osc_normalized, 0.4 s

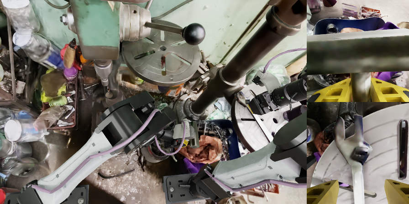R 237 -463 499, 15 0 -99, 34 -94 5, 53. L 177 -249 292, -18 -88 -45, -98 16 9, 20. Camera 21 39 1013, 41 -21 -89, -10 -98 19

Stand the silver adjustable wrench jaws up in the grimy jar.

[-0.046, 0.016, -0.137, 0.002, -0.011, 0.042, -0.09, 0.018, 0.091, -0.263, 0.028, 0.020, -0.011, 1.00]
